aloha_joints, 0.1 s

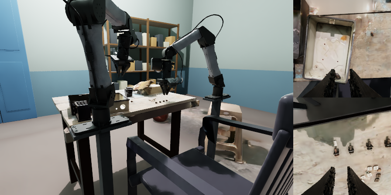R joints 62 111 79 -57 0 -108, 168 -79 55, 2 2 -100, 18 98 2, 19. L joints -53 77 70 -69 -16 -47, 203 215 185, 36 -1 -93, -6 -100 -1, 22. Camera -519 575 245, 78 -58 -23, -59 -81 0
[-0.918, 1.350, 1.219, -1.198, -0.284, -0.826, 0.23, 1.087, 1.939, 1.385, -0.988, 0.003, -1.885, 0.20]

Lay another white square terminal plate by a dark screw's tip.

[-0.918, 1.350, 1.219, -1.198, -0.284, -0.826, 0.22, 1.054, 1.983, 1.476, -1.056, 0.007, -1.672, 0.21]
